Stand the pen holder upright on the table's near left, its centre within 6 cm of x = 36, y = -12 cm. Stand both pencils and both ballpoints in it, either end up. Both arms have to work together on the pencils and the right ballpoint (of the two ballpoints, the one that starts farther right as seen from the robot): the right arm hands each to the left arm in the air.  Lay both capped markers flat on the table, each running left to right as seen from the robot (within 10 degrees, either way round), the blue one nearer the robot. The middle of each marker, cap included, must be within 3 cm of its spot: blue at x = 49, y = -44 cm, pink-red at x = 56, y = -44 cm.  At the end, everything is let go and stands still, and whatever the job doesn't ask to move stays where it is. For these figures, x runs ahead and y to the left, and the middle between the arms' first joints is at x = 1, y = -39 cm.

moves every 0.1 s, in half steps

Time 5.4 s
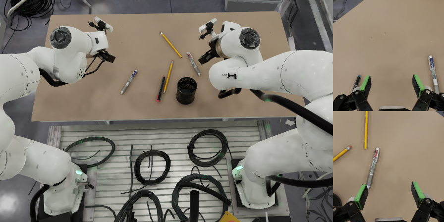C566 R551737428481586548579485559081e600627307 L438735425516586548585513449080e395627300

R492496477490508497460 L511508483494498500460
R483494455480514497460 L523516466490496501460
R474484438474516494460 L534520450486494501460
R476484436476518494460 L532520448488494501463
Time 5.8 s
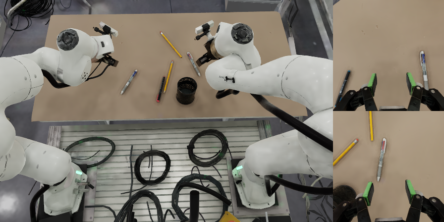C566 R547736418487592537584491553056e600627300 L443738418515590542586509450055e397627298

R476488436476518494468 L528524448488494501472
R474488436476516494477 L532524448488494501481
R476486436474516496485 L532522448486496501490
R474486438476516496494 L534520450488496501500
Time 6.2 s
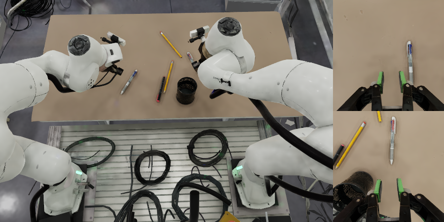C566 R543734405494598521590496543029e600628294 L450744407513593533588505452031e397627295

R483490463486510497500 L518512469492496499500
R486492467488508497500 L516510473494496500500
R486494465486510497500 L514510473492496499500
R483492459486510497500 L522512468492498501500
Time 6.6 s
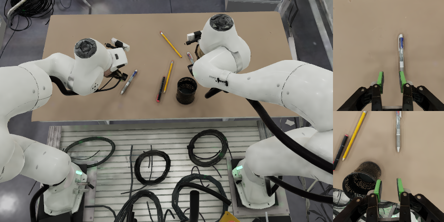C566 R539732397498599511593498537029e600628293 L454746401512595529589503454031e398627294

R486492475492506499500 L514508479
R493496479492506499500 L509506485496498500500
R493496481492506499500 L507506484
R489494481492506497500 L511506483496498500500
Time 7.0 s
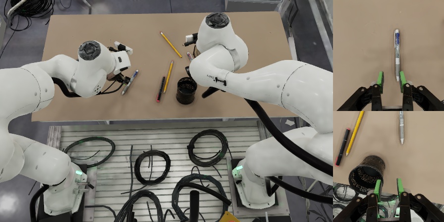C566 R538731393499600506595499533029e599628292 L456748397511596526589502455031e398627294

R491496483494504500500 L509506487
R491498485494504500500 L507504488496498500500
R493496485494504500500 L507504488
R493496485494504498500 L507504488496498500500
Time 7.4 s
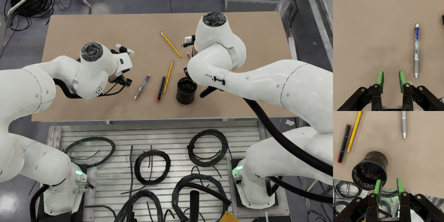C566 R537731390500600502595500530029e599628293 L457749395511596524590501456031e398627294

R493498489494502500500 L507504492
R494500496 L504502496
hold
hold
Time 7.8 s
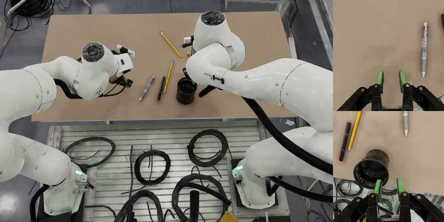C566 R536731389500600500596500529029e599628293 L458749394511597524590500456031e398627294

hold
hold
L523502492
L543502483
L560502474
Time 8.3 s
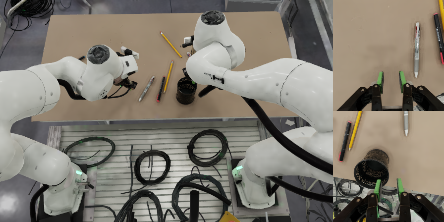C566 R536731389500600500596500529029e599628293 L464750392511597523590500456031e400627295

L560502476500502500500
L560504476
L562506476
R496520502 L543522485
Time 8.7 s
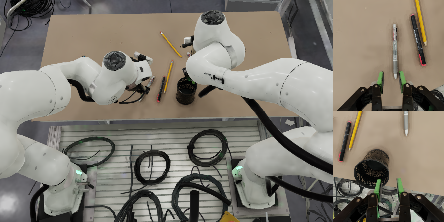C566 R536731389500600500596500529029e599628293 L475750387512597523590500455031e402627297

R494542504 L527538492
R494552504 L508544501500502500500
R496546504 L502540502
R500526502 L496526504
